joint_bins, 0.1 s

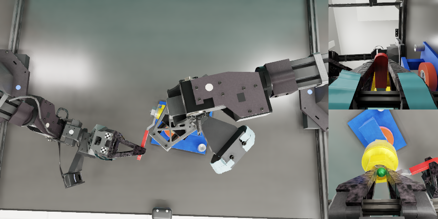R joints 13 18 -15 0 88 -125, -102 -40 203, 1 -1 -100, -75 66 -1, 14. L joints -29 21 52 -16 -73 96, -171 52 129, -24 -97 -1, 2 0 -100, 18. Camera -194 5 811, 18 -1 -98, 3 -100 1

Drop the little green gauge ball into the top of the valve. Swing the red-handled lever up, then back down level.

128 128 128 128 128 128 0 128 128 128 128 128 128 27
